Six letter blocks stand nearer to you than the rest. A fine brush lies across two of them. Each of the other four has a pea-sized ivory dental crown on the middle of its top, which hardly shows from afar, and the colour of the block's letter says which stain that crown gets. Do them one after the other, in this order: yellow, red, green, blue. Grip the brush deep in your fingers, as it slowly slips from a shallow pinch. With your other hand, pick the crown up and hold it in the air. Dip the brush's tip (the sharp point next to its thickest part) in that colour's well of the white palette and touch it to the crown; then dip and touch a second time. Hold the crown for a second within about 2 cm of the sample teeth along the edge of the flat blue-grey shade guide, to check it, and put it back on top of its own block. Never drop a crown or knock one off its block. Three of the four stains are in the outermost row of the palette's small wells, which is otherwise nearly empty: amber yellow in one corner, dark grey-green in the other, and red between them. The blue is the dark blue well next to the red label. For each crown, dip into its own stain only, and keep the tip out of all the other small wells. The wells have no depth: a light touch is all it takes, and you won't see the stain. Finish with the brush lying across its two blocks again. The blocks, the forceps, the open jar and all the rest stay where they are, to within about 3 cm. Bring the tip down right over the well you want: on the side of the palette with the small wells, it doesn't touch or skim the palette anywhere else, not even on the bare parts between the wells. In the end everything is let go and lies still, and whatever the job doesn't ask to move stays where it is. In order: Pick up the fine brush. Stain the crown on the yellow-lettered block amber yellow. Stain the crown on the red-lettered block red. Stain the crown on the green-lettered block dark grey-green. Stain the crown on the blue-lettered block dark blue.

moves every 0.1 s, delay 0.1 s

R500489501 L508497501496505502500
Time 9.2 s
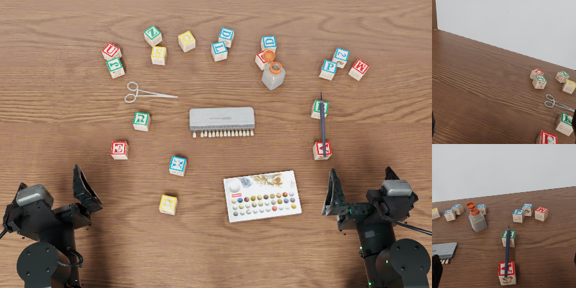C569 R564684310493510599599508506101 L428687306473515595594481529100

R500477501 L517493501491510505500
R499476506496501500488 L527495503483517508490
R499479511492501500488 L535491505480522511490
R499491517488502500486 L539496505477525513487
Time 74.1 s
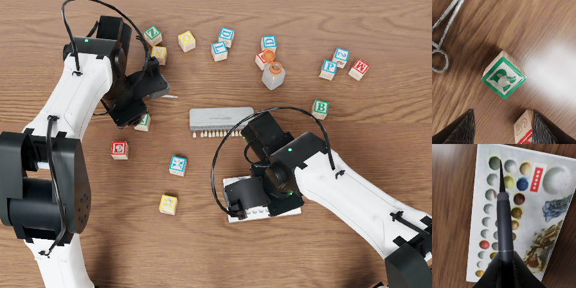C569 R525717303491600501465496594008 L458712347506600506555501416042

L507516502498499500500
L503512500
L501509501
L501506500
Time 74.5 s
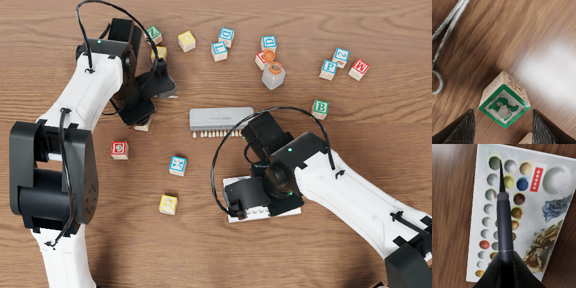C569 R525717303491600501465496594008 L461718350506600505555501417042

L500503499
hold
hold
hold
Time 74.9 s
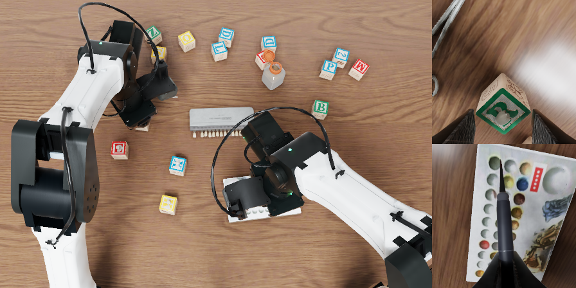C569 R525717303491600501465496594008 L461719349506600505555500417042

hold
L500499500500500500460
L500499500500500500460
L500499501500500500482
L500499501500500500492
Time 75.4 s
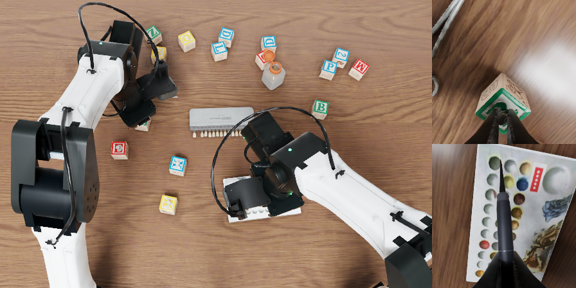C569 R525717303491600501465496594008 L461719349506600505555500417008

L500499501500500500492
L500499501500500500492
L501481504505500500492
L501464508510500499492
L502452508510500499492
L502442508510500499492
L509454497512503490492
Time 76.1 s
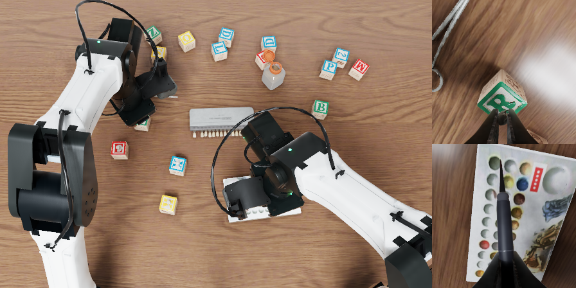C569 R525717303491600501465496594008 L461715349506600506555501417008

L515469487514507481492
L524480466512511474492
L530485456511514471492
L534484453511515469492
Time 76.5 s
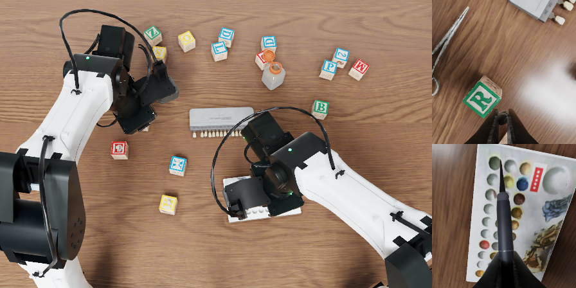C569 R525717303491600501465496594008 L466709343523596516551502414008

L536481452512516468492
L541481450512517467492
L544482448512518467492
L543483447511517466492
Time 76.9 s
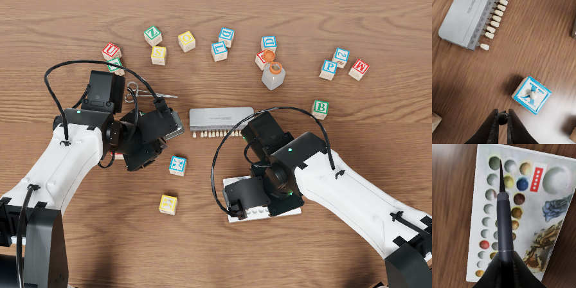C569 R525717303491600501465496594008 L476709327552582521539499408008

L541483447509516466492
L540483445508517466492
L539482444508517466492
R500504500499500499492 L535490443503516469492
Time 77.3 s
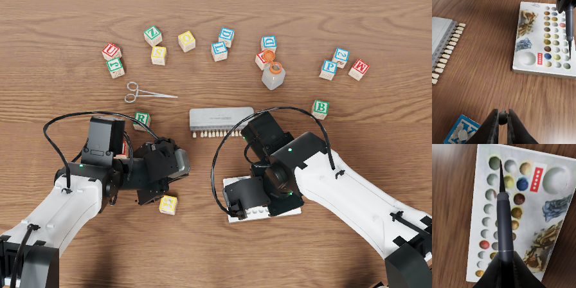C569 R525717303491600501465496594008 L488709313578558522525503403008

R500508499498501498492 L531499442496515472492
R501510499497501498492 L522500453493512479492
R501510499497501498492 L514501463490509485492
R501507500 L506500481492504492492
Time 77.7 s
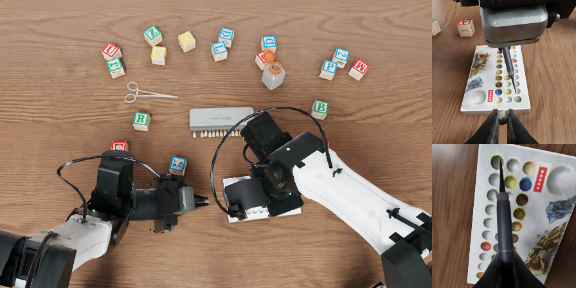C569 R525718303492600500465498594008 L496709300592536514513506401008

R500505501 L502502492494501497492
R500504501 L500501496496500499492
R500504501 L500499497
R500504501 L500498497
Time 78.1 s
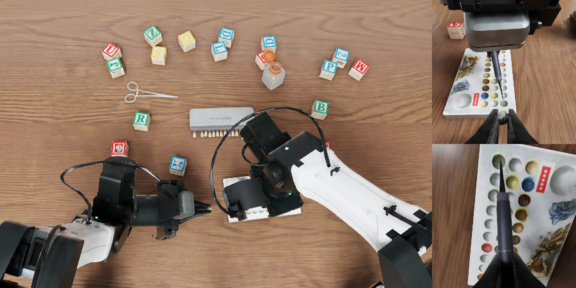C569 R525719303493600499465499594008 L498710297594532511511500401008

R499504500 L500498497
R500503500 L500498497
L500498497
L500498497
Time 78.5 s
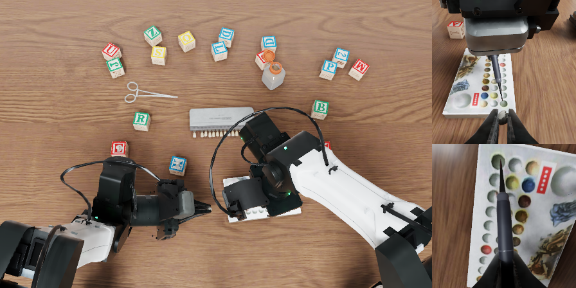C569 R525720303493600498465499594008 L498710297594532511512499401008

L501498497
L501497498
L501497499
L501497500
